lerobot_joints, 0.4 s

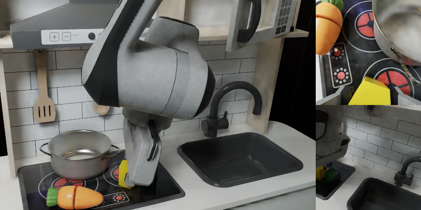R joints 38 3 -18 -152 37 159 -44, 417 141 91, 7 23 -97, 96 -28 0, 37. Camera -112 347 460, 83 -40 -38, -41 -91 6
{"j1.pos": 37.9, "j2.pos": 3.4, "j3.pos": -18.0, "j4.pos": -151.7, "j5.pos": 37.5, "j6.pos": 159.4, "j7.pos": -43.5, "grip.pos": 48}

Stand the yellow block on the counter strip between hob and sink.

{"j1.pos": 37.9, "j2.pos": -2.5, "j3.pos": -18.8, "j4.pos": -154.6, "j5.pos": 26.1, "j6.pos": 158.7, "j7.pos": -28.6, "grip.pos": 39}
